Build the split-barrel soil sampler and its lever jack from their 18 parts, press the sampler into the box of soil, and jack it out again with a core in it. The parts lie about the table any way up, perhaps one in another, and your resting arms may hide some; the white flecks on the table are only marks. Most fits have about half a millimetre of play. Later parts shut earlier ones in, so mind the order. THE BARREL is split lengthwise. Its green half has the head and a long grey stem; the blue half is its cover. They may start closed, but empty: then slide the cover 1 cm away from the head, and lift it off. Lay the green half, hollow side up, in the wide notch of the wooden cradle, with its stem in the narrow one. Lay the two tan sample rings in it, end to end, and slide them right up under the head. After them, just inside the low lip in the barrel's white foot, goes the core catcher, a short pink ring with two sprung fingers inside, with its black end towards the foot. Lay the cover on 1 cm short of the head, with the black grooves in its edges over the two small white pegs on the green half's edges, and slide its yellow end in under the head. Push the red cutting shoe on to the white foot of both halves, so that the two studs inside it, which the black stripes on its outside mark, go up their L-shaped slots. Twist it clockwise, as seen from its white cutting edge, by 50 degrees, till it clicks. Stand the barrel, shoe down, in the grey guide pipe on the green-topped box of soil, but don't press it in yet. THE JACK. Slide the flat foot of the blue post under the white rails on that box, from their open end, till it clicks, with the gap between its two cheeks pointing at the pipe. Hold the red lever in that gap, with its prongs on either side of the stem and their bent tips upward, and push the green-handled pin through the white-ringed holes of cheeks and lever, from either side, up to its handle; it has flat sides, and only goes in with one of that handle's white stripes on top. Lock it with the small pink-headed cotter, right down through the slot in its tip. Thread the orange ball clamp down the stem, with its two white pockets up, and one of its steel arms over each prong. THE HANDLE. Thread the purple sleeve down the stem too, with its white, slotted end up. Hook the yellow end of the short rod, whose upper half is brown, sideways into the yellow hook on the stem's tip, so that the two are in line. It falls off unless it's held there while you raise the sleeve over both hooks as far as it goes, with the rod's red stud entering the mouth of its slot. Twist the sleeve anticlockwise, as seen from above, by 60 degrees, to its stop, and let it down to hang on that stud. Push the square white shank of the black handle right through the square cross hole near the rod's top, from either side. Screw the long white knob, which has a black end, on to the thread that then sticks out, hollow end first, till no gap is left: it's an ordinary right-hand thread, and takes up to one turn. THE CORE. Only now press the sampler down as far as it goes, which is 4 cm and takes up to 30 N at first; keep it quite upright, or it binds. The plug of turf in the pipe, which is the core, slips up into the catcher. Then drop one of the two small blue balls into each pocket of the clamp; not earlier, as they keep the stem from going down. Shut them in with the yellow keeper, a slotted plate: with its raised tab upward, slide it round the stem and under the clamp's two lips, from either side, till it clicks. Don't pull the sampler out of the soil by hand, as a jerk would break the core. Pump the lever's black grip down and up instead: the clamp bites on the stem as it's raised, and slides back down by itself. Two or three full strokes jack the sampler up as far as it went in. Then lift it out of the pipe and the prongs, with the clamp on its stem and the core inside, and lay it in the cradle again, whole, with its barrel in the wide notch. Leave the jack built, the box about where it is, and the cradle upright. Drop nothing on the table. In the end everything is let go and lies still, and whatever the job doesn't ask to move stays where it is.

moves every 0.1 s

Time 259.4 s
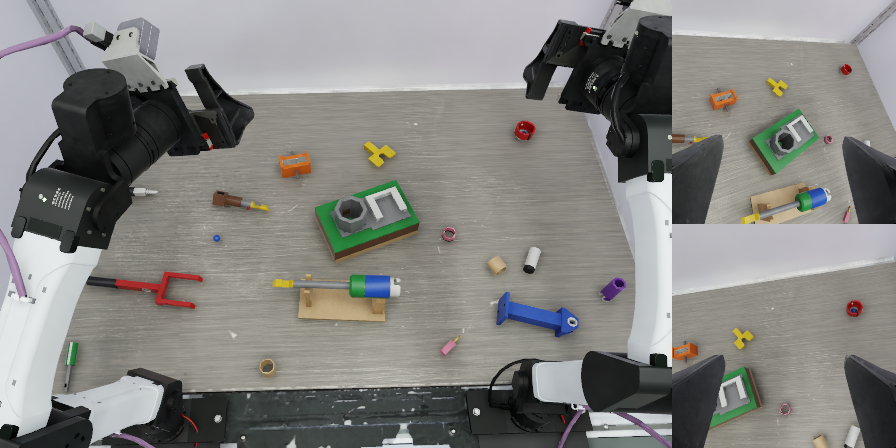C560 R575638393491534594598520502089 L458635373537525590588460475089

L506505501499503502476
L513509501499506505476
L521519503497511509482
L528527504496515513500
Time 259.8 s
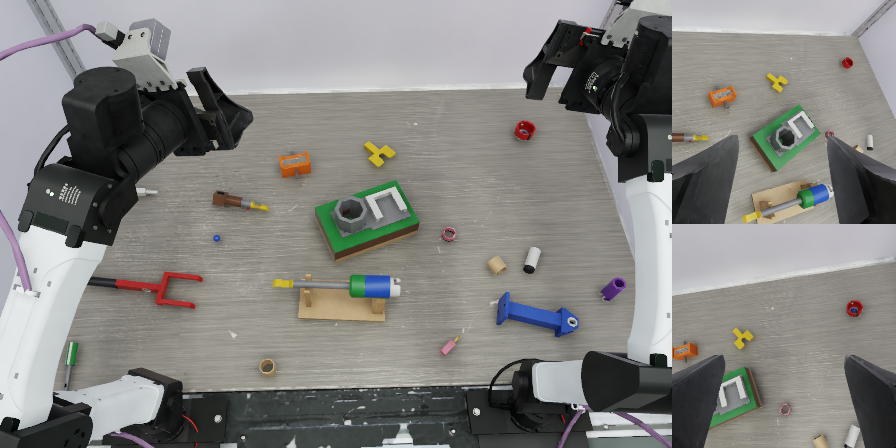C560 R575638393491534594598520502089 L460637373539527588588462473065

L532533503495518516500
L534535501496520518500
L535534497497521518500
L534532495498522517500
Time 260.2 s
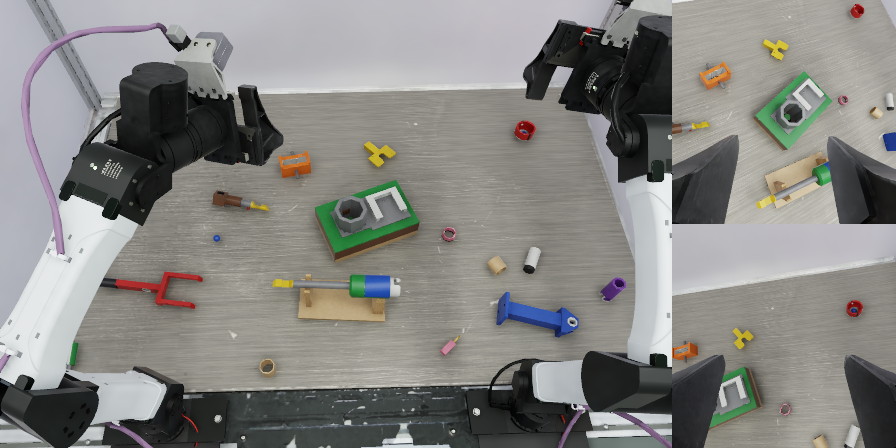C560 R575638393491534594598520502089 L471651376548542577588474460065

L533531493499523516500
L533531492499523516500
L533531490499524516500
L533532488499524515500
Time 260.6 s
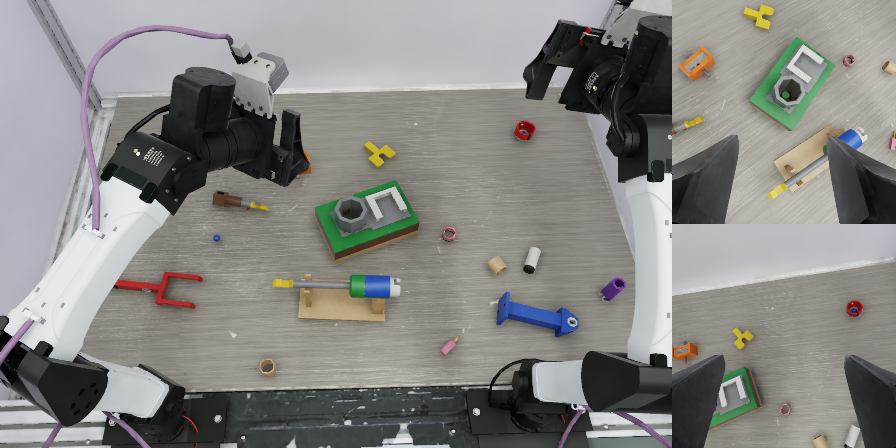C560 R575638393491534594598520502089 L480660375554552566582484446065

L532531486499525515500
L531529485500525514500
L530529483500525513500
L530528482500526512500
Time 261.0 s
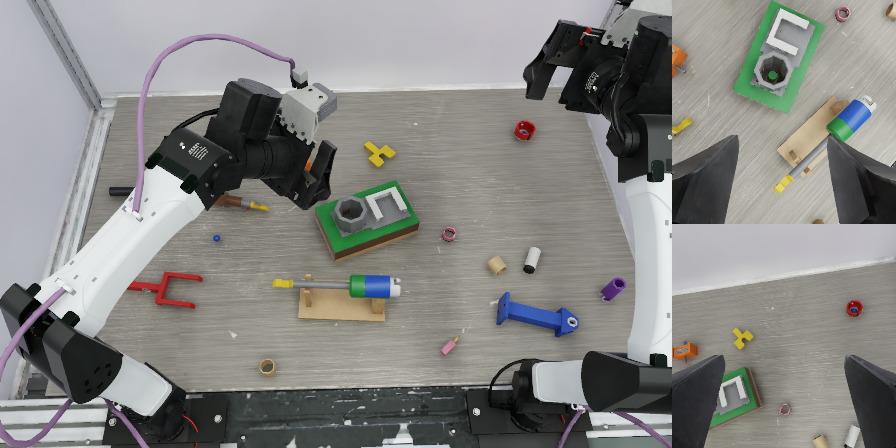C560 R575638393491534594598520502089 L490674371558565549569494428065

L529528480500526511500
L529529479499526511500
L528530476499527511500
L527531475498527510500
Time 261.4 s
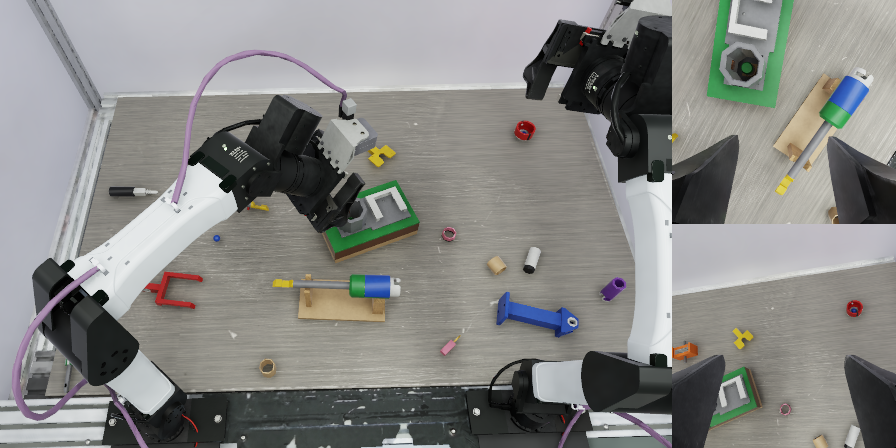C560 R575638393491534594598520502089 L498684366559573534551499414065

L519520481499521507500
L518519480499521506500
L519521478499522506500
L516515481499518504500
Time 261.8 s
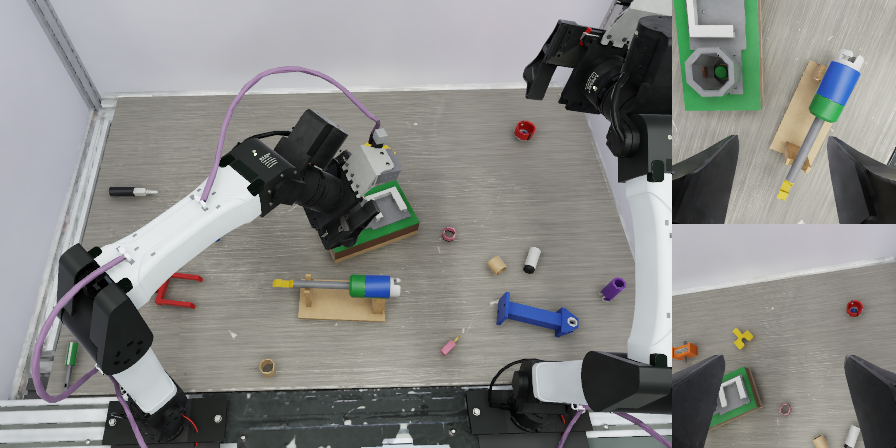C560 R575638393491534594598520502089 L504692361558579522535501406065

L518521477498520505500
L518524476497521506500
L514519479497518504500
L515524477497519505500
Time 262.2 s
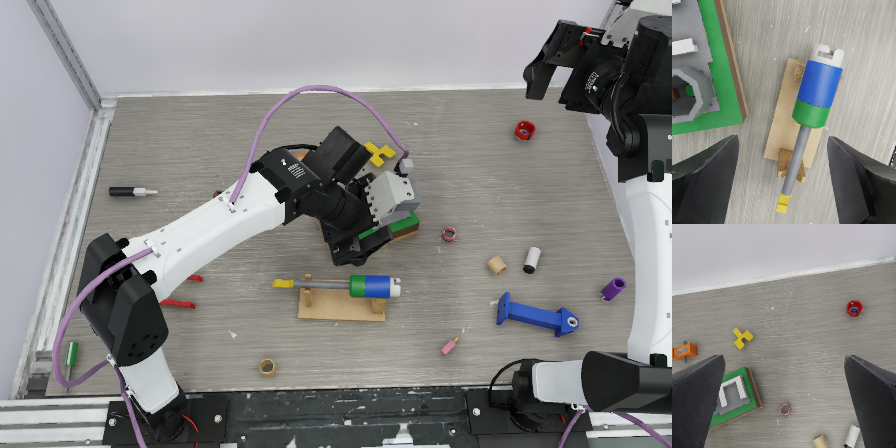C560 R575638393491534594598520502089 L508699356555583512519501402065

L513522478497517504500
L512522478497517504500
L510520480497514503500
L508520483496512503500
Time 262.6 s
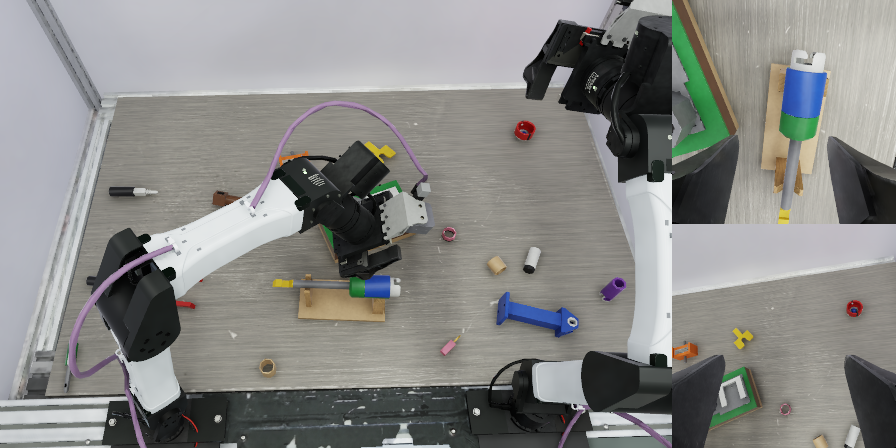C560 R575638393491534594598520502089 L512704352553585505507502400065

L505518486496509502500
L506517487496508501500
L506517487497507501500
L507515489497507500500
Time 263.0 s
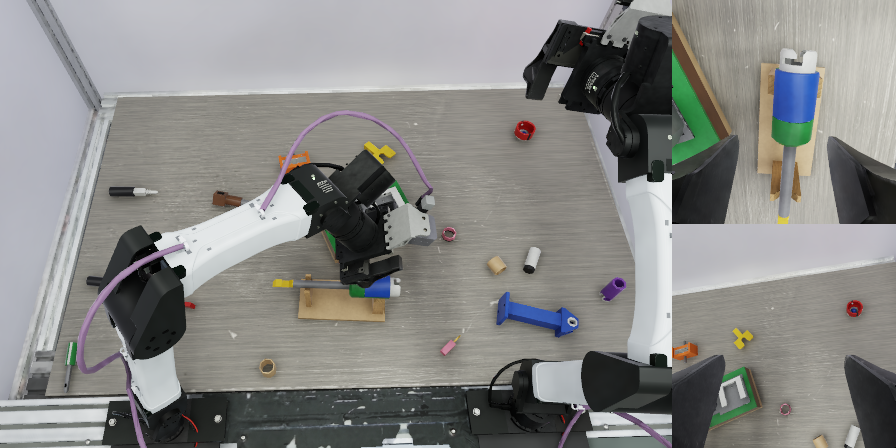C560 R575638393491534594598520502089 L512709350550586502503500400065

L507511491497506499500
L507511493498505499500
L507511493498504499500
L507512493497504499500
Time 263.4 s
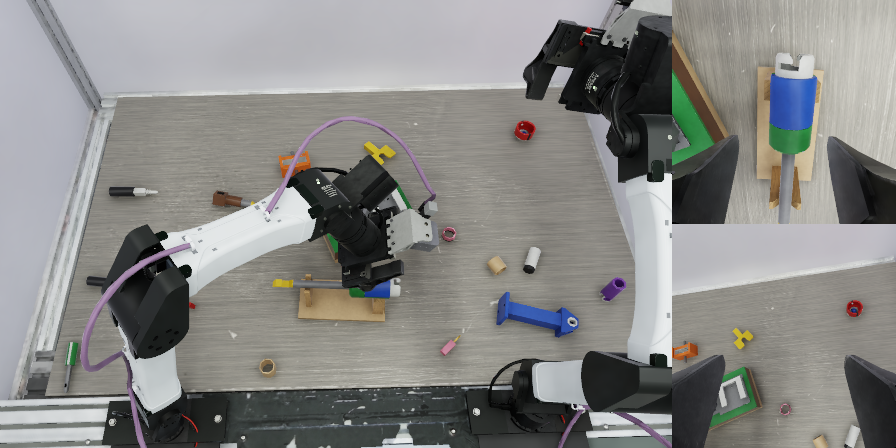C560 R575638393491534594598520502089 L513711350550587501501501400065

L506510493497503499500
L505508494497503499500
L504506494498503498500
L504504494498503498500
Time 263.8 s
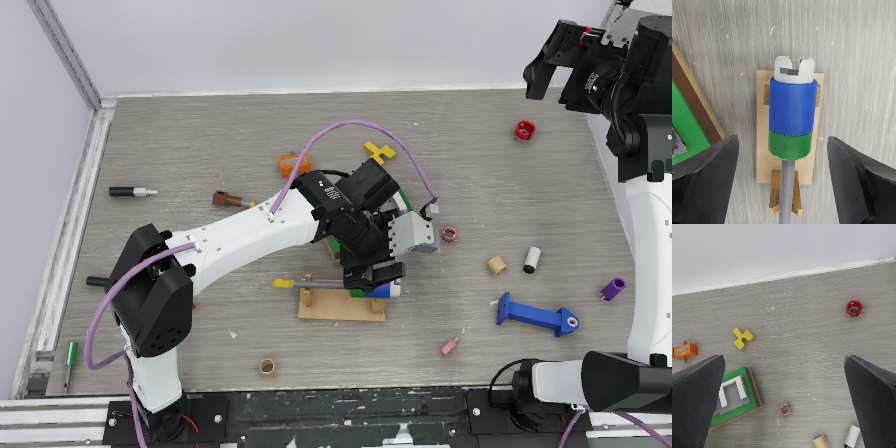C560 R575638393491534594598520502089 L514712350550587501501500400065

L504504494498503498500
L504502493497503499500
L504502494498503499500
L502502495498502499500
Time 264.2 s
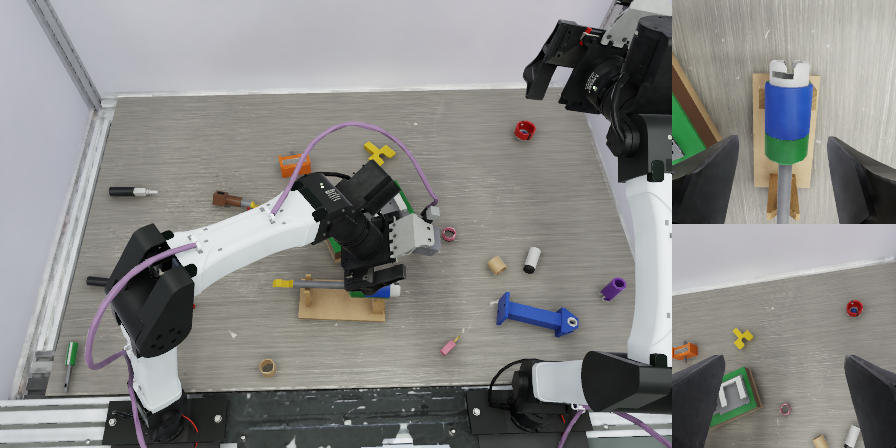C560 R575638393491534594598520502089 L515713349551586499500499400065

L501502497
hold
hold
hold
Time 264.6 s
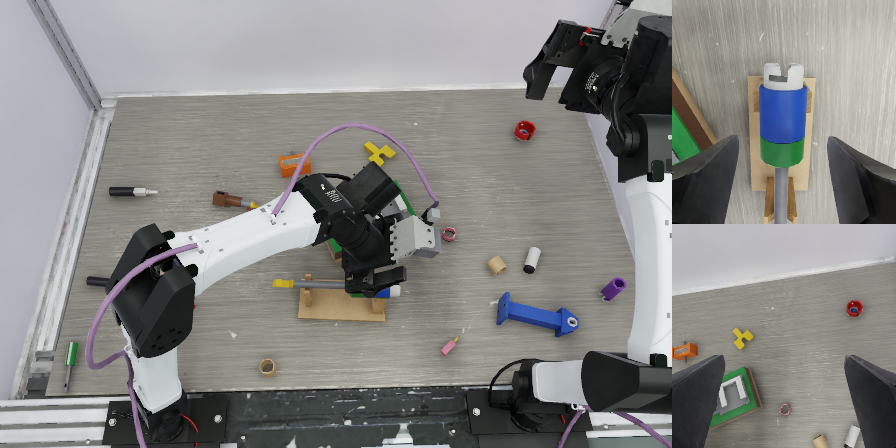C560 R575638393491534594598520502089 L515713348551586498498498400065

hold
L501505501501500501500
L502511502502500502500
L504515501
L505517501503500502500
L504514502503499501500
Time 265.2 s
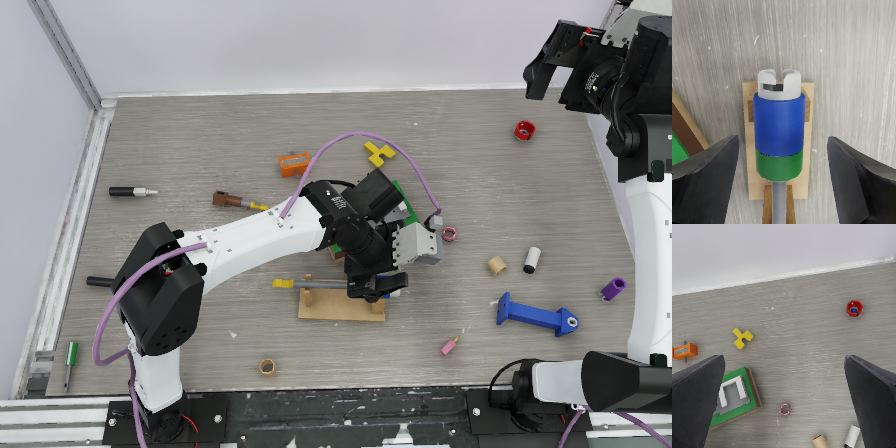C560 R575638393491534594598520502089 L516717347550586496497498400065

L504511504503499500500
L504508505503498500500
L504508505503498501500
L503508505503498501500
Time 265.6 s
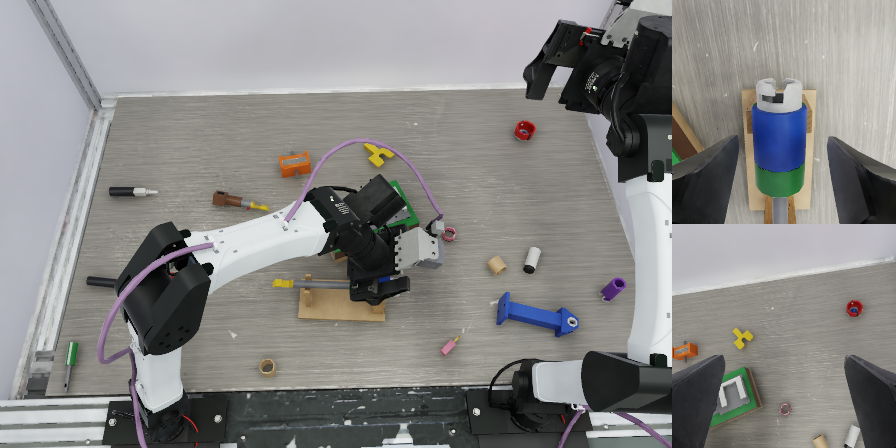C560 R575638393491534594598520502089 L517720347551586497496498400065

L502508504502498501500
L501509504502498501500
L501506504502497501500
L500504504502497501500
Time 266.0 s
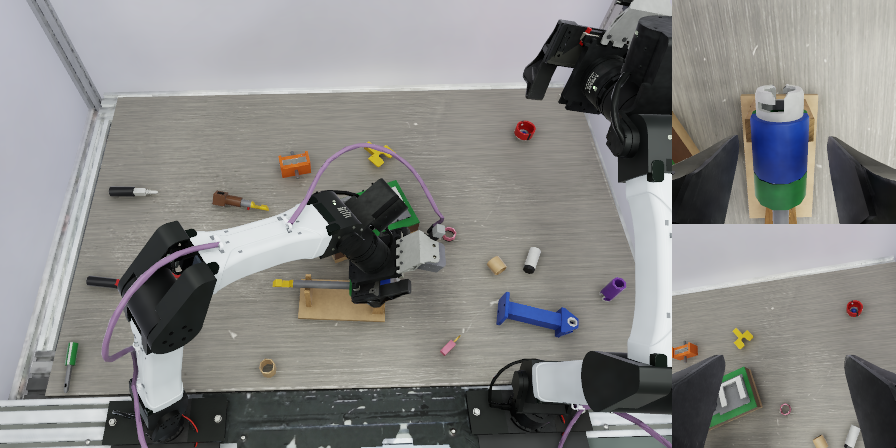C560 R575638393491534594598520502089 L518722347551586497496499400065

L500501504502497501500
L499500504502497502500
L499500503502497502500
L499501503502497502500
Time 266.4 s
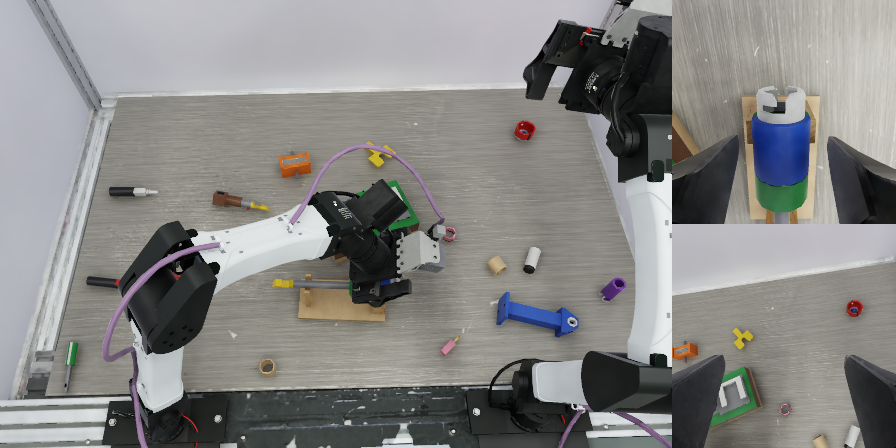C560 R575638393491534594598520502089 L518722347551586498496500400065

L499500503501498501500
L499500503
L499500502
hold
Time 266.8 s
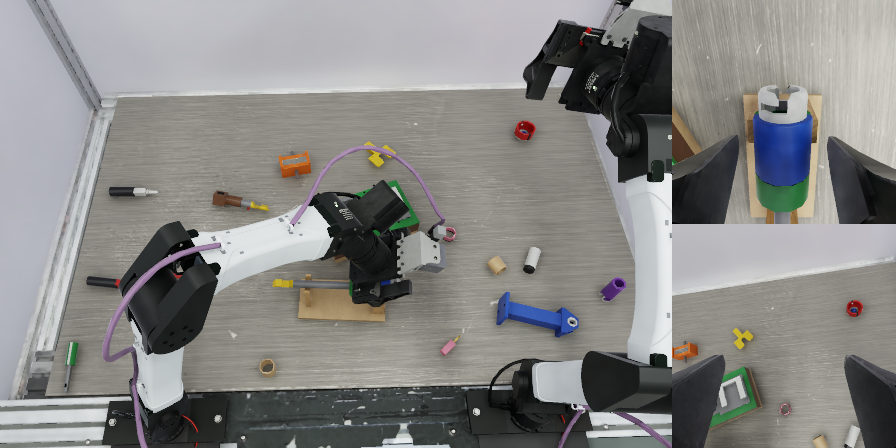C560 R575638393491534594598520502089 L518723348550586499497500400065

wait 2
L500498501
L501497500
L501497500
L501497499
L501497500
L501497500
L501497500
L501497500
L501497500
L501497500
L500497500
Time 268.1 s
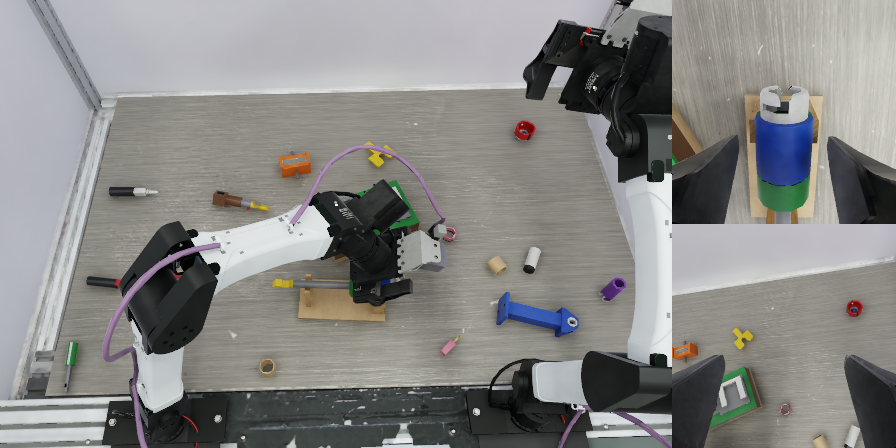C560 R575638393491534594598520502089 L518722348551586499498501400065

hold
hold
L499500498
hold
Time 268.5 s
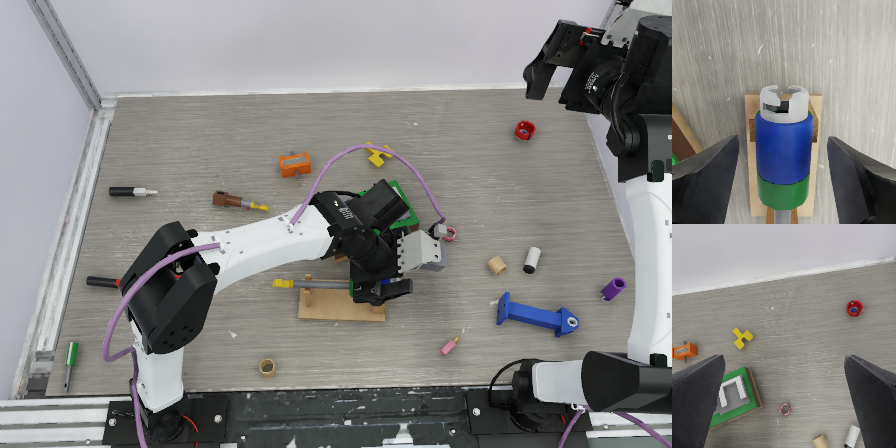C560 R575638393491534594598520502089 L518722348550586499498500400065

hold
hold
L500499500501500500465
L500499500501500500465
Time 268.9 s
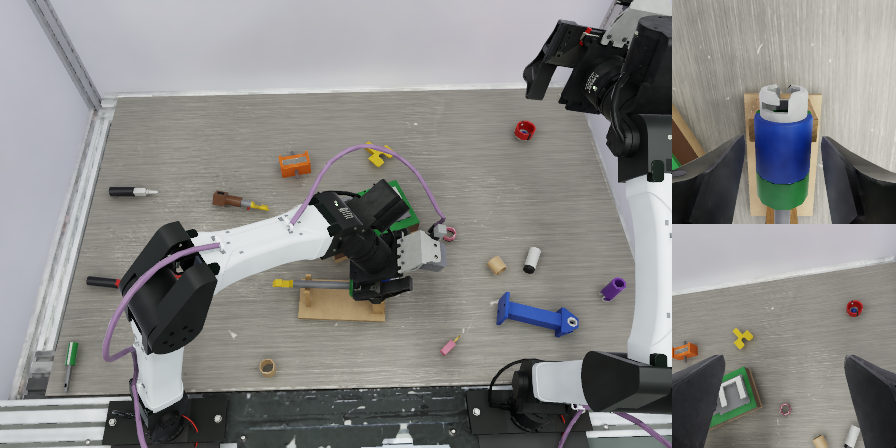C560 R575638393491534594598520502089 L518722348550586499498500400048

L500499500501500499475
L500499501501500499491
L500499501501500500491
L500499500501500500491
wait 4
L503497503501500499490
L506494503502500498490
L508495503
L508496502
L509497502501501498490
L510498501
L511498501
L512499500
L511499501
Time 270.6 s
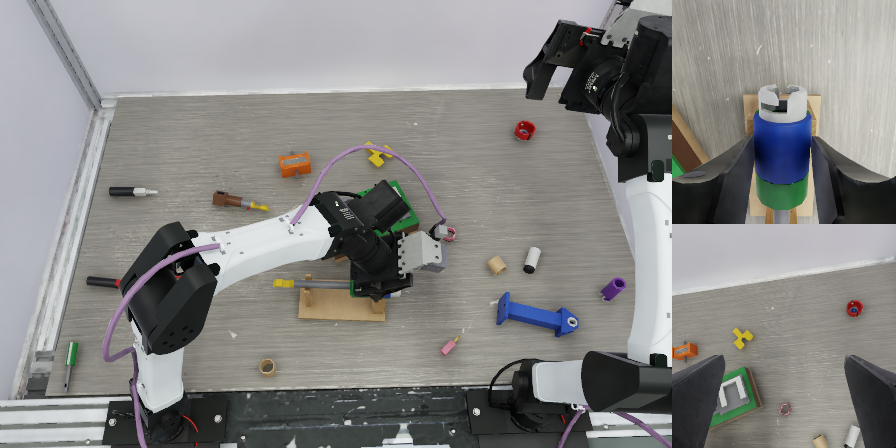C560 R575638393491534594598520502089 L518722348550587499497501400041

L511499501
L510500501
L509500501
L509500502
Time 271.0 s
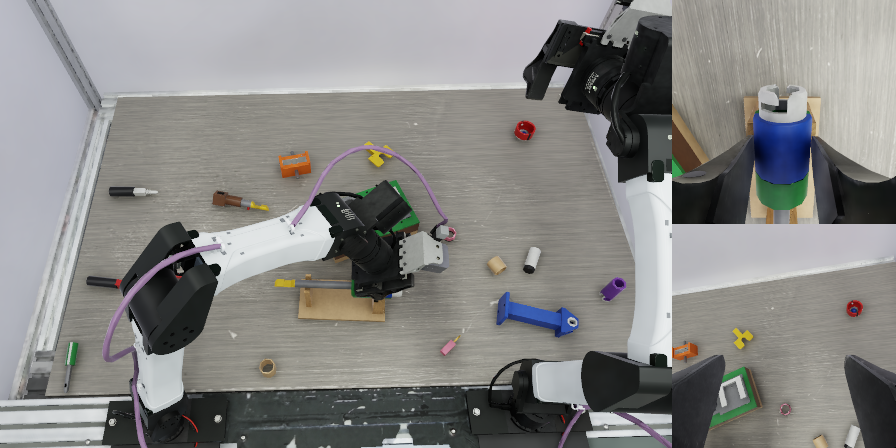C560 R575638393491534594598520502089 L519722347550586499497501400041

L508500502
L506500502
L504500501
L503499501
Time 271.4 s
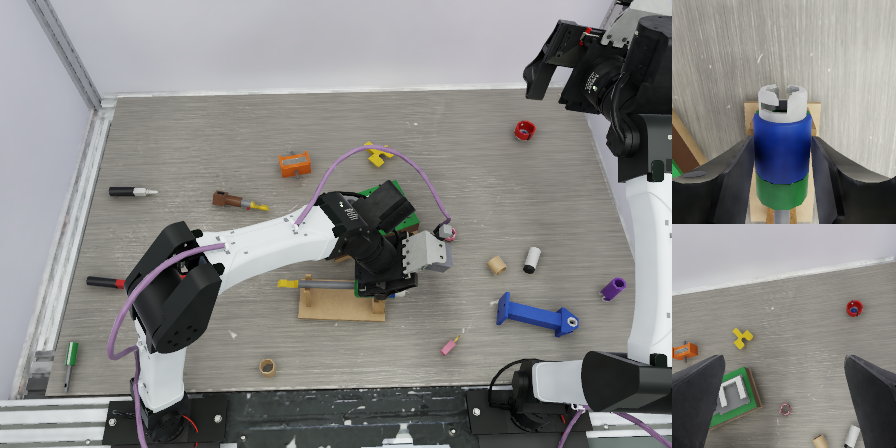C560 R575638393491534594598520502089 L520722348551586499498501400041

L503499501
L503499501
L502500501
L502500501
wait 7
R496507502498497501460
R492514505497494502460
R488528509494491504460
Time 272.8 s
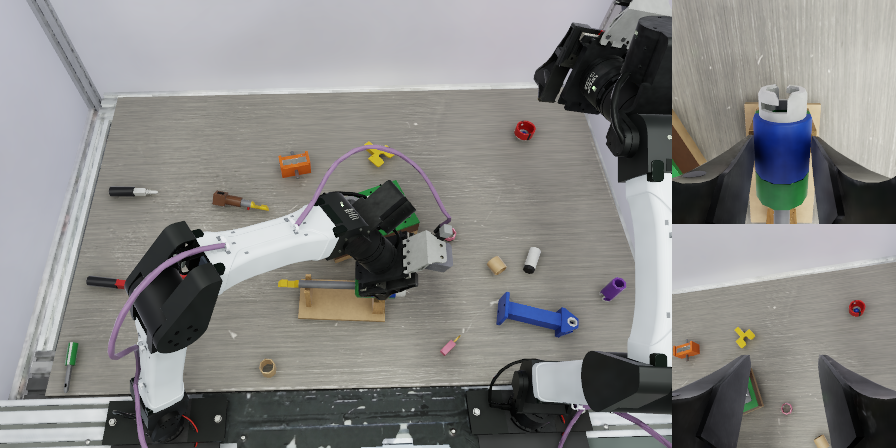C560 R574639393489535593598521504048 L521722348551586499498501400041

R484541512491488506460
R486540513491489505460
R487540512492489506469
R488538511493490506490
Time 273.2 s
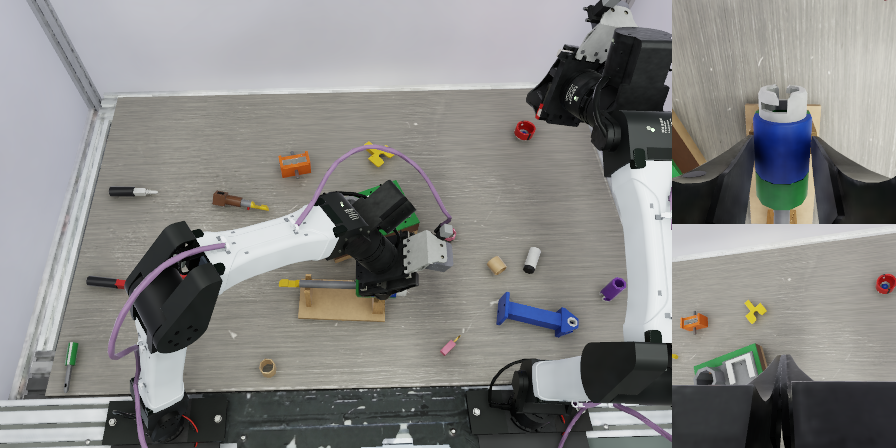C560 R569652395478545587596527510000 L521722348551586499497501400041

R489537509494490506500
R488539508493490507500
R488541507493490508500
R489540505493490508500
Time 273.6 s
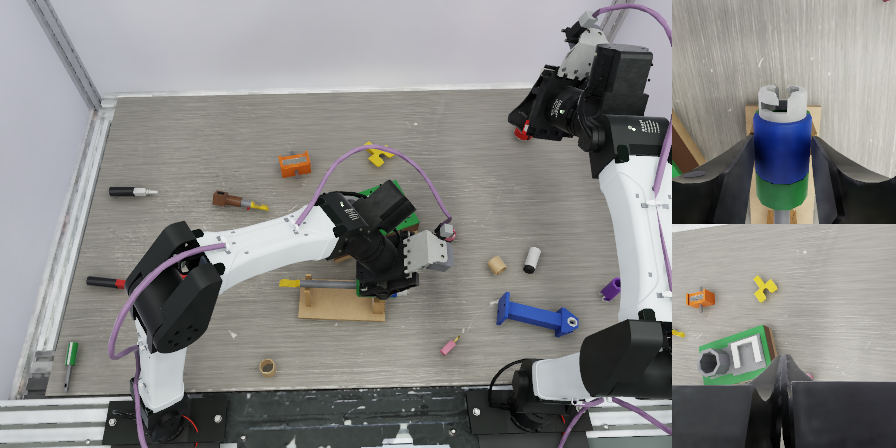C560 R566665396468552580593534515000 L521722348552586499497501400041

R488541503493490509500
R488541501493489509500
R488539499493490509500
R487540496492490510500
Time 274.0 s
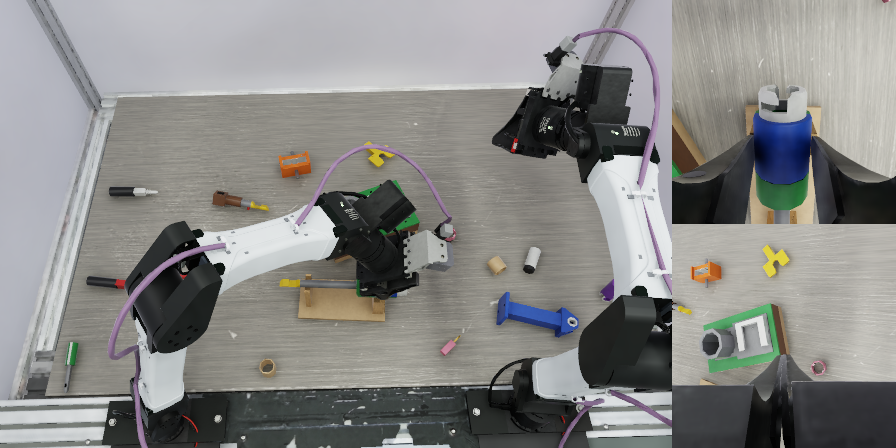C560 R563678396458557571589543518000 L521722348552586499497501400041

R487541493492489511500
R487539492493490511500
R487540489492490512500
R486539486492490513500
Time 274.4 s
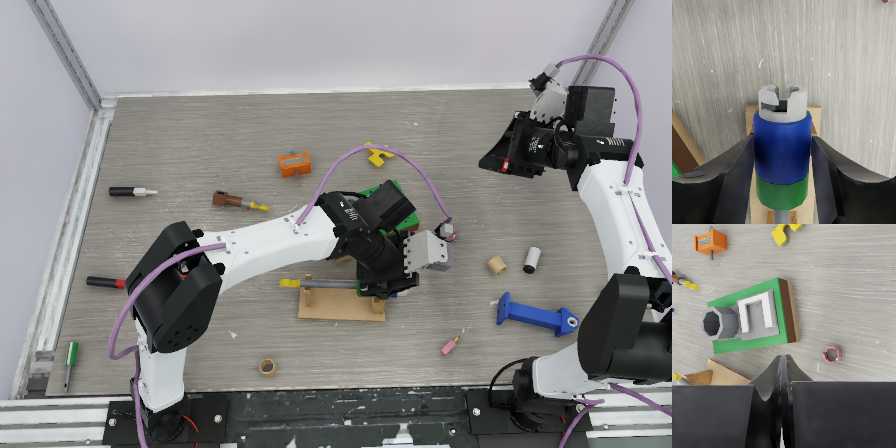C560 R560689393449560562584551519000 L521722348552585499497501400041

R487535486493490513500
R486536482493490514500
R485535480492490515500
R486531480493491514500
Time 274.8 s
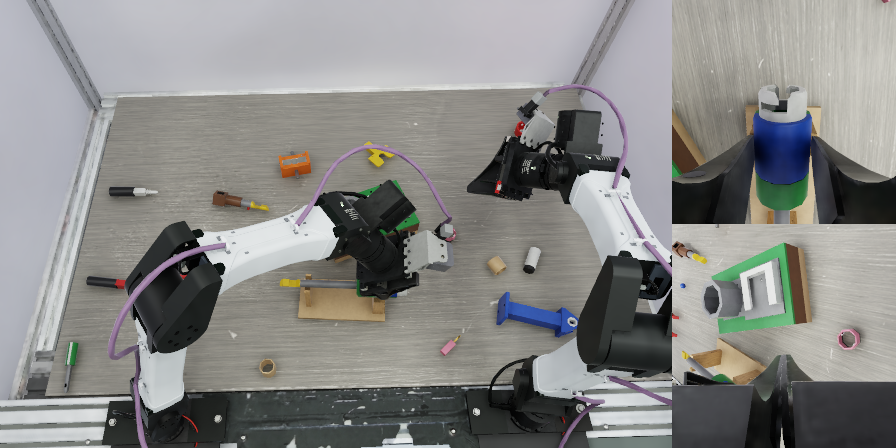C560 R556703387437559551575564518000 L521722348552585499497501400041

R485530477493491515500
R485529473493491516500
R486525474494492515500
R486524471493492517500
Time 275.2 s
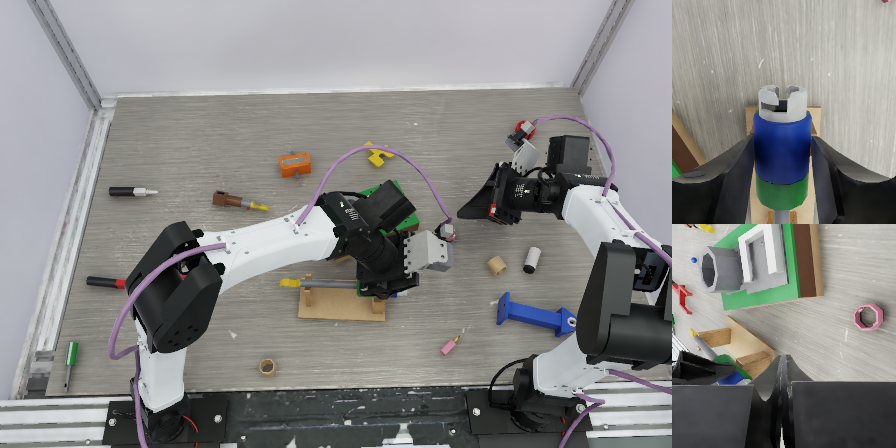C560 R553713380428556541566573515000 L521722348552585499497501400041

R485523469492492518500
R487518472494493517500
R485517468493494518500
R484515465493494520500
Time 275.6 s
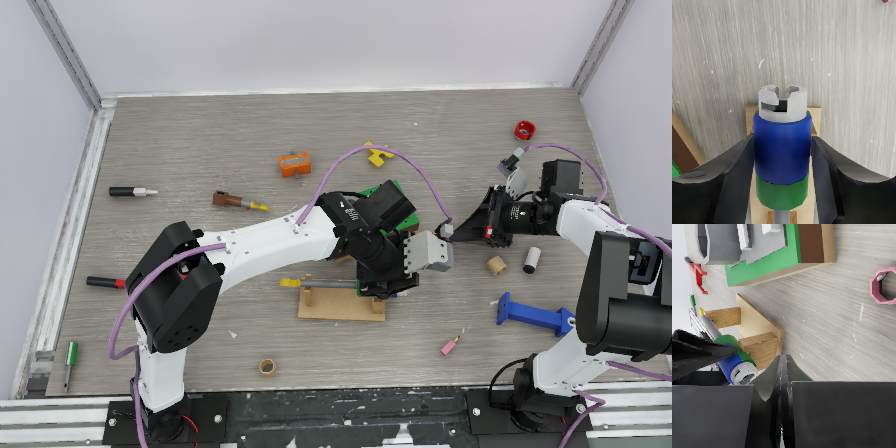C560 R550720372420550533556582511000 L521722348552585499497501400041

R486511469494495518500
R485510466492496520500
R484507464492496521500
R486503468493497519500
